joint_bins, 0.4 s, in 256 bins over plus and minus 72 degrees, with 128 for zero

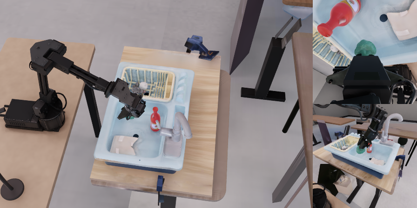R joints -17 9 5 23 97 15, 283 -21 93, -25 48 -84, -59 -76 -26, 12. Camera 446 -691 1029, -7 59 -80, 99 11 0

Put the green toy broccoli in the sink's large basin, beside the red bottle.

128 133 137 128 115 123 0
